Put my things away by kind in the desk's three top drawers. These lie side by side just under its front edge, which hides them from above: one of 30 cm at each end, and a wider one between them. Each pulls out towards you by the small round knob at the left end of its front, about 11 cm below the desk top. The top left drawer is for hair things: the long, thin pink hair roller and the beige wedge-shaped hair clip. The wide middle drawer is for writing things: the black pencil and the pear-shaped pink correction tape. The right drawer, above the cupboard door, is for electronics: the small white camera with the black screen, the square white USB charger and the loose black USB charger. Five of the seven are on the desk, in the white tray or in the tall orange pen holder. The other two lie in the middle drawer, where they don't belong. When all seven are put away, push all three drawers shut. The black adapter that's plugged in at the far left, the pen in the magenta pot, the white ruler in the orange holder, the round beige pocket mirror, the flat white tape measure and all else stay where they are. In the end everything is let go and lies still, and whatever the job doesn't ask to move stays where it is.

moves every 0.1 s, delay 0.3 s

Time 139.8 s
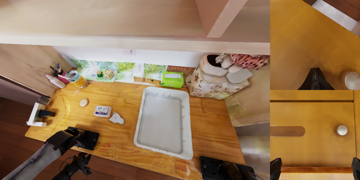C561 R546656199516552584402499519089 L424663237554556563422562512000

L506490507504499496500
L505490506504499496500
L505490506504499496500
L505490506504499496500
L505490506504499496500
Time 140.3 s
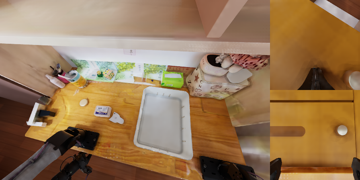C561 R546656199516552584402499519089 L424662238554554564423562513000

L505490506504499496500
L505490506504499496500
L505490506504499496500
L505490506504500496500
L504490506504500496500
L504490506504500496500
L504490506504501497500
L504485500506501496500
L503479494509502495500
L500476479509502495500
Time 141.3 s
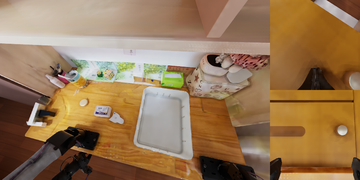C561 R546656199516552584402499519089 L425662238554554564423563511000

L498477466507502496500
L496479460503502498540
L496479460501502499540
L497482470500502500540
L497487477499503500540
